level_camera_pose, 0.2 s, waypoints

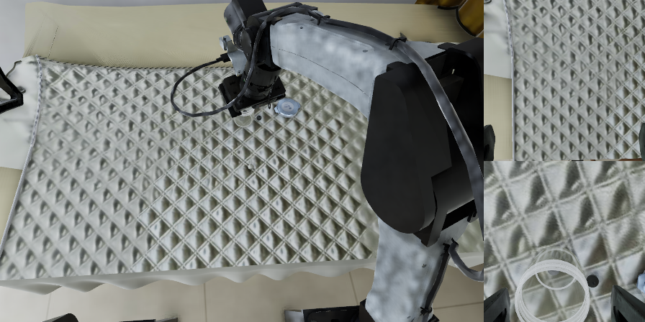R 25 497 377, -13 96 25, 90 1 44, 68. L -297 263 202, -1 89 45, 100 -1 5, 98. Camera 556, 3 90 44, 100 -3 0
R506624344487596525590501544068 L426566301499589545600499505098

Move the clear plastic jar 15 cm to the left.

R505628345488596524590500544068
